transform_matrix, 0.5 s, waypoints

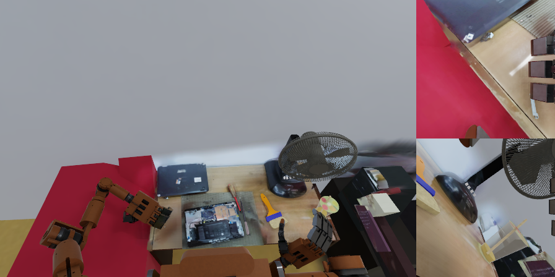R 322 -430 129, 93 0 -36, 2 100 5, 114, tips -129 -30 147, -226 -162 112, -204 -195 108, -177 -221 95. L 440 351 53, 47 29 -84, 31 -94 -15, 91, tips -133 47 138, -181 149 123, -158 180 123, -130 204 112. Camera -61 17 1226, 67 -3 -74, -6 -100 -1
right matrix: -0.356 0.016 0.935 0.322 0.050 0.999 0.002 -0.430 -0.933 0.048 -0.356 0.129; gripper: 0.114; thumb: -0.129 -0.030 0.147; index: -0.226 -0.162 0.112; middle: -0.204 -0.195 0.108; ring: -0.177 -0.221 0.095
left matrix: 0.829 0.309 0.467 0.440 0.188 -0.939 0.287 0.351 0.527 -0.150 -0.836 0.053; gripper: 0.091; thumb: -0.133 0.047 0.138; index: -0.181 0.149 0.123; middle: -0.158 0.180 0.123; ring: -0.130 0.204 0.112

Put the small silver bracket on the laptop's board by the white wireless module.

right matrix: -0.357 0.016 0.934 0.322 0.051 0.999 0.002 -0.432 -0.933 0.048 -0.357 0.128; index: -0.225 -0.162 0.112
left matrix: 0.801 0.413 0.434 0.410 0.282 -0.899 0.335 0.350 0.528 -0.146 -0.836 0.052; gripper: 0.090; ring: -0.130 0.203 0.112
